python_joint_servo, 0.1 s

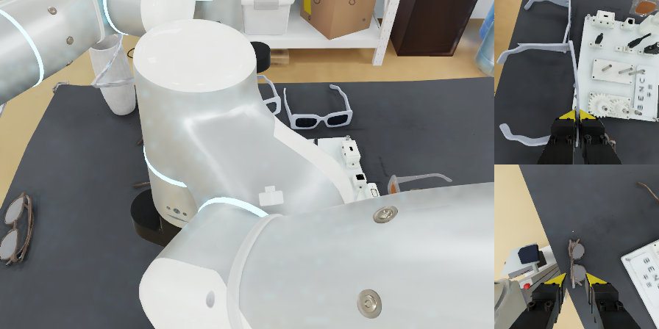R joints 78 -59 -24 114 5 43 -11, 371 99 137, -4 8 -100, 92 -38 -7, 27. L joints -7 -67 -10 48 49 6 51, 745 63 117, -3 -7 -100, -98 -20 4, 4. Camera 110 35 685, 65 -1 -76, -1 -100 0
right.servo_j([1.359, -1.022, -0.412, 1.998, 0.083, 0.742, -0.200])
right.gripper.move(0.027)
left.servo_j([-0.116, -1.169, -0.169, 0.836, 0.862, 0.100, 0.896])
left.gripper.move(0.004)

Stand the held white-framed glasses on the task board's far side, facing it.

right.servo_j([1.384, -1.129, -0.384, 1.998, 0.042, 0.780, -0.208])
right.gripper.move(0.026)
left.servo_j([-0.126, -1.307, -0.145, 0.638, 0.932, 0.107, 1.107])
left.gripper.move(0.000)
